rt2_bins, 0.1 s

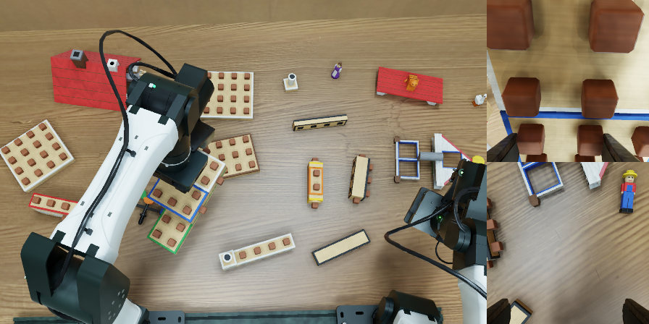R 189 -318 172, 37 -20 -91, -49 -87 0, 64. L 259 154 191, -13 12 -98, -51 -86 -4, 45. Camera 34 36 906, 34 -1 -94, -3 -100 0

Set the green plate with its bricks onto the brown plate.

0 128 128 128 128 128 128 78 131 123 126 129 128 115 255
